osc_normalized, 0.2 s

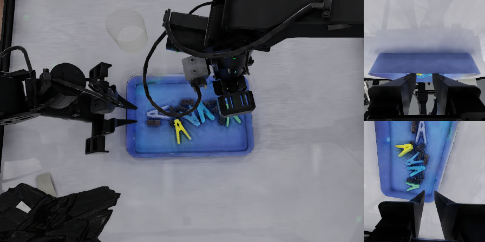R 86 -64 92, 0 0 -100, 99 16 0, 19. L 32 129 41, -2 -78 -63, 100 -2 0, 25. Camera -128 27 707, 21 -1 -98, -3 -100 0

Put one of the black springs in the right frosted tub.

[-0.098, 0.078, -0.159, 0.000, 0.000, 0.000, 0.54, 0.000, 0.000, 0.000, 0.000, 0.000, 0.000, 0.39]
